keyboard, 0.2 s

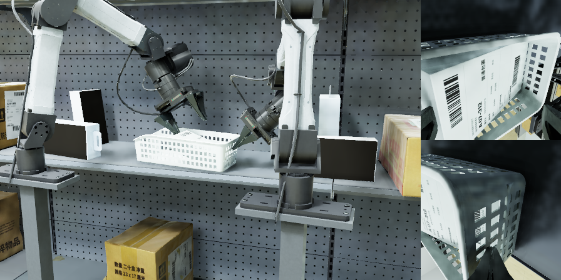R 67 242 1087, -70 68 22, 64 73 -24, 0. L -54 199 1149, 51 83 -22, 77 -56 -32, 88. Camera 305, 0 21 98, 100 0 0

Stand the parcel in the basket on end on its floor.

L> d2 r7 s2 k1 l2 x1
